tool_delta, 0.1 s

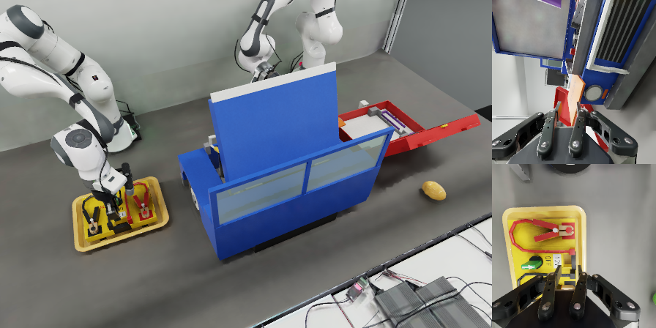R -454 959 703, 0 100 0, 36 0 -93, 37. L 208 853 1223, 63 21 -74, -28 96 3, 34. Camera 1077, 0 71 70, 100 0 0

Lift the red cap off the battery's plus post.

R500500500500500500501 L511478486476497485501
